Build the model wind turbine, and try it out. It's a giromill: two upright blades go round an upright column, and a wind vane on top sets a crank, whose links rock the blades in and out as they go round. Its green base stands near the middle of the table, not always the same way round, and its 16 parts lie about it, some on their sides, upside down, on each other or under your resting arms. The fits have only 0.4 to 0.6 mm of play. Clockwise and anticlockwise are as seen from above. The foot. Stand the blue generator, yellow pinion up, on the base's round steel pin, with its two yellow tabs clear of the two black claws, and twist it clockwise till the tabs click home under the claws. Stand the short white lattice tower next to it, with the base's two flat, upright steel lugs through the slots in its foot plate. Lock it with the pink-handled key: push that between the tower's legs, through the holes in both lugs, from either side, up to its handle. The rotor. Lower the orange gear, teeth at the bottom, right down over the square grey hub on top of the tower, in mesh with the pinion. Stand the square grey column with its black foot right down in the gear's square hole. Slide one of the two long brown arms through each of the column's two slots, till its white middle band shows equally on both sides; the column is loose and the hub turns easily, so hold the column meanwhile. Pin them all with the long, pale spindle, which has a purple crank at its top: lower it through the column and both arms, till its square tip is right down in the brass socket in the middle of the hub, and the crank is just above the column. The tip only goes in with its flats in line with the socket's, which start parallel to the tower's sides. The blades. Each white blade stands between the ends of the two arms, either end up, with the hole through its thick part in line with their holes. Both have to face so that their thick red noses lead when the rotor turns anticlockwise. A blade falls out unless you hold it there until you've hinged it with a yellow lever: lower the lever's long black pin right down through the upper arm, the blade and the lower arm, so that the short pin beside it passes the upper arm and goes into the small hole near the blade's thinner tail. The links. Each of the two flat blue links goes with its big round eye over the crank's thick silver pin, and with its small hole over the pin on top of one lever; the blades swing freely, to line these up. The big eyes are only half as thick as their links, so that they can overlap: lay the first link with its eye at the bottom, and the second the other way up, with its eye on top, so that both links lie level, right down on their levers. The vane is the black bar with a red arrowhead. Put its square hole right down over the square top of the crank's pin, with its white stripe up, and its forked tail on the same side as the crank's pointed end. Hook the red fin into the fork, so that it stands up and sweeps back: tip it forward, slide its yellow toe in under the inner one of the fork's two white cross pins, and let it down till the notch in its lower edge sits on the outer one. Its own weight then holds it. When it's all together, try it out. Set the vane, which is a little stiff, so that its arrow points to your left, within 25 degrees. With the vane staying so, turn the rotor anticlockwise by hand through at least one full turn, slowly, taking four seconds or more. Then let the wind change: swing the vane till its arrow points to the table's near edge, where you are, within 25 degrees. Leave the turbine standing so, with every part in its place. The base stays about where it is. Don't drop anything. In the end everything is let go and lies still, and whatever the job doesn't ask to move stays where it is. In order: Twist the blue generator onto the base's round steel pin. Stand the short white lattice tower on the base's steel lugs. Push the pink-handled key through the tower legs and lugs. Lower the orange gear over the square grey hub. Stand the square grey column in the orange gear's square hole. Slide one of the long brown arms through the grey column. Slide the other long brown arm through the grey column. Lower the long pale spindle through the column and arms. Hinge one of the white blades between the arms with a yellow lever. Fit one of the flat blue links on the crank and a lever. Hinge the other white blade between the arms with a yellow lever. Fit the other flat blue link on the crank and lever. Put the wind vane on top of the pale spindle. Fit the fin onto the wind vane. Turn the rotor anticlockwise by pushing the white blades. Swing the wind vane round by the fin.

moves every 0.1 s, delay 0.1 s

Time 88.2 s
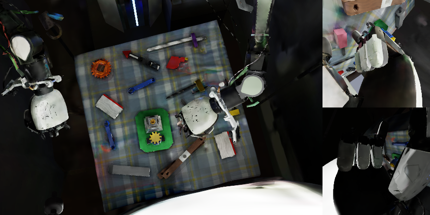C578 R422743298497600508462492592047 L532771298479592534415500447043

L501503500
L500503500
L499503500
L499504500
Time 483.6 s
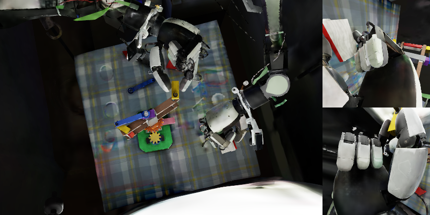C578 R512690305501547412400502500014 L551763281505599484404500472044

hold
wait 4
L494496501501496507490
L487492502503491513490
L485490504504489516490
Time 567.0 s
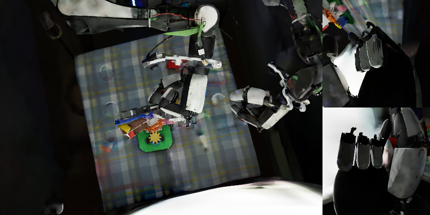C578 R501712299451586485476504597011 L554740305402510485516586452023

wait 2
R501501500
R501501499500499501493
R502501499
R502501499
R501503500
R500503500
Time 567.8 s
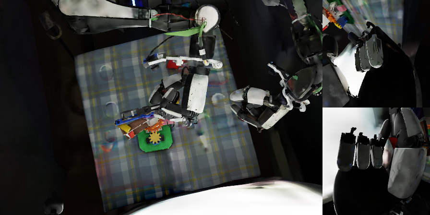C578 R501712298451585484475504597011 L554740305402510485516586452023

R500502500
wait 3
R500501500
R500502500
R500502500
R500502500
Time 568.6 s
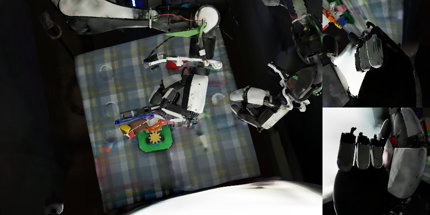C578 R501713298450585484475504597011 L554740305402510485516586452023

R500502500
R500503500
R500503500
R500502500
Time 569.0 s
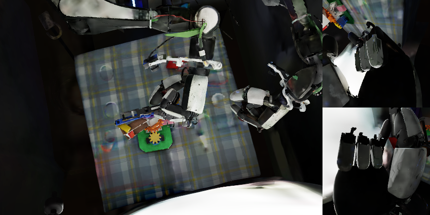C578 R501714298450585484475504597011 L554740305402510485516586452023

R500502500
R500503500
R500502500
hold
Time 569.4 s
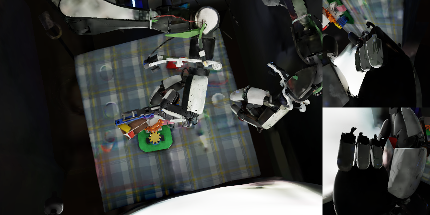C578 R501715298450585484475504597011 L554740305402510485516586452023

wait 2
R500502500
R500503500
R500503500
R500504500
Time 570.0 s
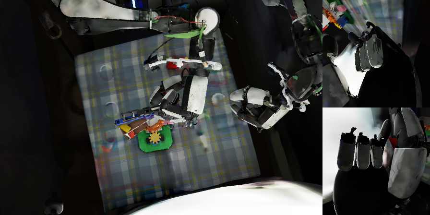C578 R501715298450585484475504597011 L554740305402510485516586452023

R500504500
R500504500
R500503500
R500504500
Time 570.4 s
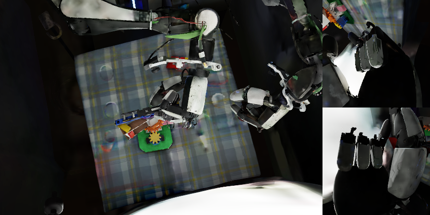C578 R501716298450585484475504597011 L554740305402510485516586452023

R500503500
R500502500
R500502500
R500502500
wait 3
R500501500501500500527
R500501500501500500527
